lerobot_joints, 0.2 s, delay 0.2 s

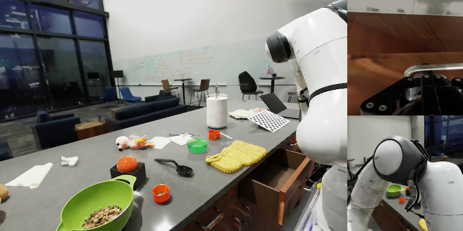R joints -38 34 -38 -138 70 133 -138, 128 -395 -112, 35 18 -92, -6 98 17, 1. Camera 15 488 410, 73 -64 -23, -67 -74 -7
{"j1.pos": -37.7, "j2.pos": 34.1, "j3.pos": -38.2, "j4.pos": -137.9, "j5.pos": 70.4, "j6.pos": 132.7, "j7.pos": -137.9, "grip.pos": 1}

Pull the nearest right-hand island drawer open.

{"j1.pos": -37.6, "j2.pos": 32.7, "j3.pos": -39.3, "j4.pos": -139.7, "j5.pos": 68.8, "j6.pos": 132.6, "j7.pos": -136.8, "grip.pos": 0}
